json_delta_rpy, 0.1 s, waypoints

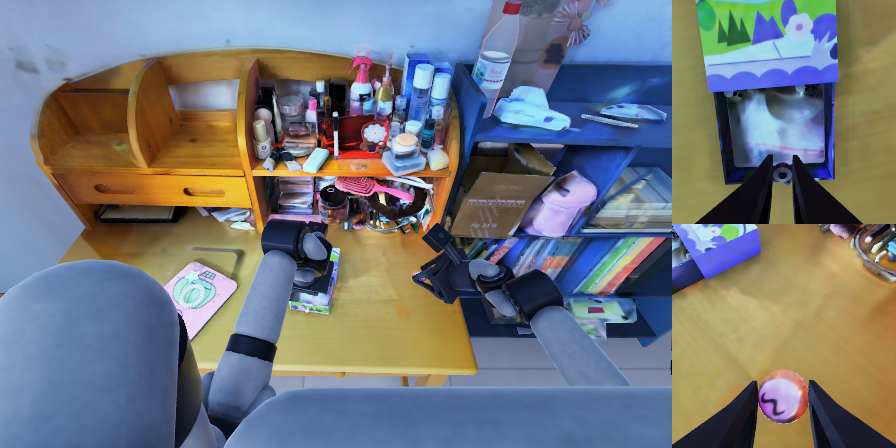R 488 -125 89, 50 55 -67, 75 -66 1, 32. L 472 113 70, 30 -8 -95, -23 -97 1, 12. Base. Camera 63 62 675, 70 0 -71, 0 -100 0

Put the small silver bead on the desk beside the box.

{"right": {"rotation": {"roll": -0.1, "pitch": -0.1, "yaw": 0.0}, "grip": 0.33}, "left": {"position": {"x": 11.9, "y": -25.6, "z": -2.1}, "rotation": {"roll": -0.9, "pitch": -0.5, "yaw": -7.2}, "grip": 0.12}}
